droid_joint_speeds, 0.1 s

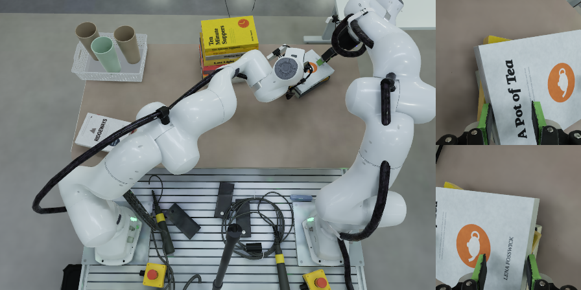R joints -3 30 -10 -89 33 102 -63, 644 -419 72, -9 52 -85, 61 -64 -46, 46. L joints -59 52 9 -63 10 147 -93, 556 -297 78, 48 -30 -82, 38 -77 51, 46. Camera -215 16 1171, 40 0 -92, 0 -100 0

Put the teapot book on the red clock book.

[-0.01, -0.10, 0.00, 0.06, -0.03, -0.12, 0.08, 0.47, 0.01, -0.06, -0.01, 0.10, -0.02, -0.15, 0.05, 0.47]
